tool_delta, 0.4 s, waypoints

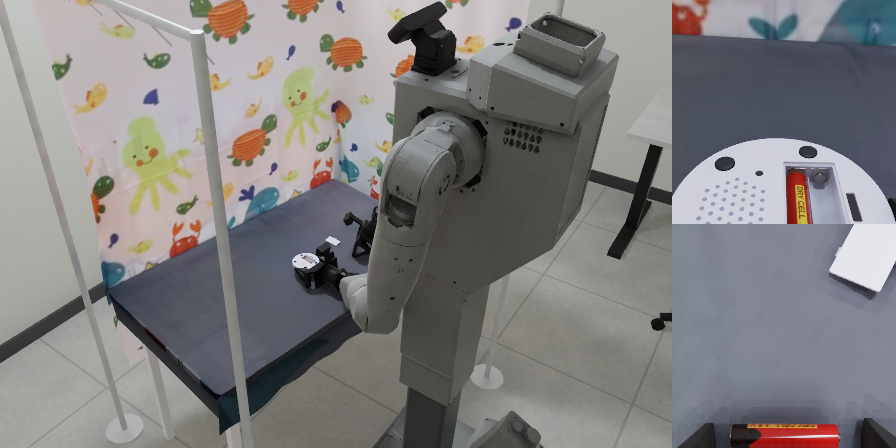R 71 1295 1738, -53 84 11, 21 1 98, 62. L -94 1271 1627, -72 11 69, 69 -3 73, 89. Base. Camera 1309, 0 56 83, 100 0 0

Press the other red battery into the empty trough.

R500498501501500500482 L496499500500499501494 B500500500
